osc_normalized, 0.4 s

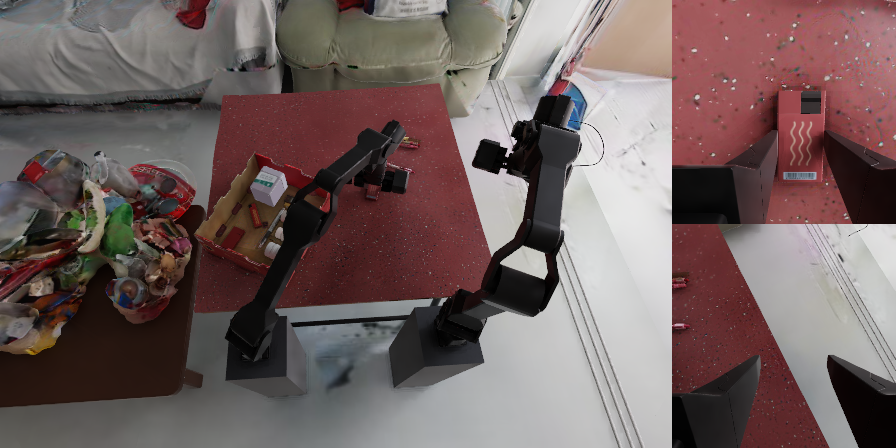R 308 -386 221, 45 -23 -86, -45 -89 1, 50. L 425 -95 19, 20 -7 -98, -30 -95 0, 30. Camera -174 43 879, 49 -2 -87, -6 -100 -1

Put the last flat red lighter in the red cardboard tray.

[0.000, 0.000, 0.000, 0.000, 0.000, 0.000, -0.18, -0.004, 0.010, 0.172, -0.022, -0.031, -0.004, 1.00]
